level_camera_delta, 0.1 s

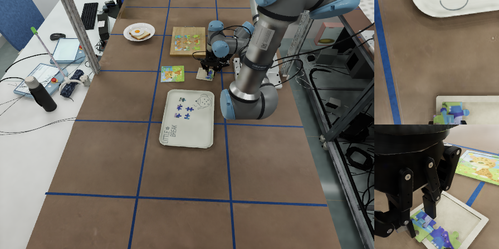R 159 966 1134, -65 64 -40, -53 0 85, 0. L 135 957 1075, -1 100 0, -98 -1 22, 37. Camera 984, -1 81 59, 100 1 0

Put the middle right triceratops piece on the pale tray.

R500500500500500500501 L502503501500499500501
